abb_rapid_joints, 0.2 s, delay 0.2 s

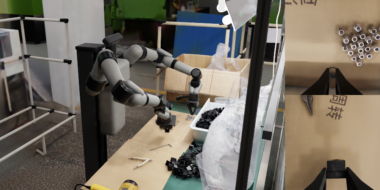R joints -64 40 -88 -117 32 31 -26, 340 50 66, -8 52 -85, 99 17 1, 23. L joints -41 67 -43 -95 -74 -73 -30, 427 330 59, -1 -3 -100, 6 100 -3, 7. Torso joints 520. Base. Camera 767 -1520 860, -32 88 -34, 94 34 0
T_ROB_R: MoveAbsJ [-64.0,40.1,-88.1,-117.1,31.6,31.4,-26.3], vmax, fine, tool0;
T_ROB_R: g_MoveTo 23.2;
T_ROB_L: MoveAbsJ [-41.3,67.2,-42.8,-95.0,-73.6,-72.6,-30.4], vmax, fine, tool0;
T_ROB_L: g_MoveTo 7.1;
Set_torso [520.0];
Set_base [0.0,0.0,0.0];

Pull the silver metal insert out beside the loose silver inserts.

T_ROB_R: MoveAbsJ [-64.2,39.7,-88.2,-117.1,31.7,31.8,-26.3], vmax, fine, tool0;
T_ROB_R: g_MoveTo 0.0;
T_ROB_L: MoveAbsJ [-41.5,66.4,-42.6,-94.1,-74.9,-73.2,-30.8], vmax, fine, tool0;
T_ROB_L: g_MoveTo 0.0;
Set_base [-0.1,0.1,0.0];
